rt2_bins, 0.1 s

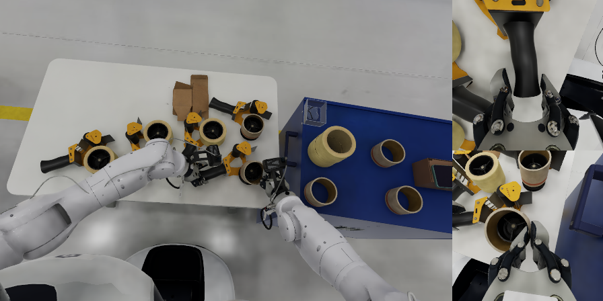R 376 -420 95, 78 18 -60, 20 -98 -4, 5. L 375 -201 39, -1 -52 -85, -97 -21 14, 54. Camera 154 -205 934, 34 -8 -94, -3 -100 8

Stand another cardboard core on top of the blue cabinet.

0 130 128 132 126 138 127 255 128 128 128 128 128 128 226
